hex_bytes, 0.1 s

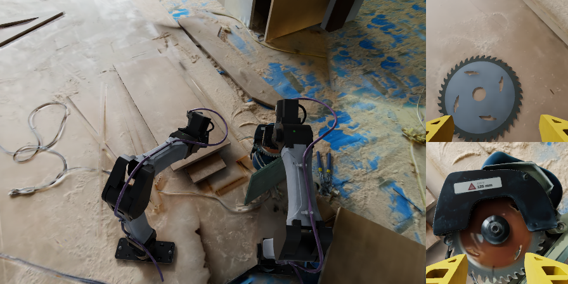R 223 703 488, 11 84 54, 98 -1 -18, 41. L -68 831 597, -5 71 70, 100 9 -2, 63. Camera 956, 1 83 56, 100 -1 0

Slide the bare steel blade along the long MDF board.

80080080080080080090D7F88108097F6802808538
